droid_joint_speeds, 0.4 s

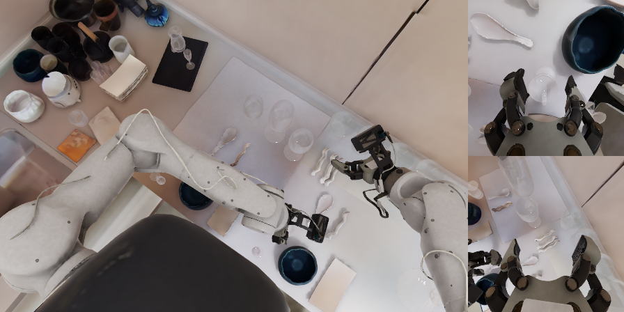R joints 35 -58 -58 -78 10 -34 1, 559 -124 200, 31 69 -65, 91 -41 0, 109. L joints 21 -79 -2 -96 29 11 -63, 314 -119 57, 11 -39 -91, -96 -29 1, 73. Camera 202 -4 955, 21 15 -97, 59 -81 0

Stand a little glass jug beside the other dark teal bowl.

[0.00, 0.00, 0.00, 0.00, 0.00, 0.00, 0.00, 0.09, -0.12, -0.02, 0.02, 0.22, -0.05, -0.88, 0.09, 0.39]
